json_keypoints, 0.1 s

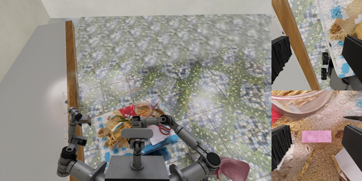R 448 -43 55, 47 -18 -87, -35 -94 0, 72. L 362 449 215, 4 -1 -100, 3 -100 1, 72. Camera -89 -5 1411, 56 2 -83, 1 -100 -1
{"right": {"points": [391.4, -21.9, 158.6, 463.5, -0.1, 54.6, 431.7, -85.9, 54.9]}, "left": {"points": [356.9, 450.2, 334.8, 363.2, 403.0, 215.5, 360.4, 494.8, 214.4]}}

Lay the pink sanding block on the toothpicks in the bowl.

{"right": {"points": [391.5, -22.0, 158.5, 463.6, -0.4, 54.5, 431.7, -86.2, 54.8]}, "left": {"points": [357.1, 449.8, 334.8, 363.4, 402.8, 215.4, 360.7, 494.6, 214.4]}}
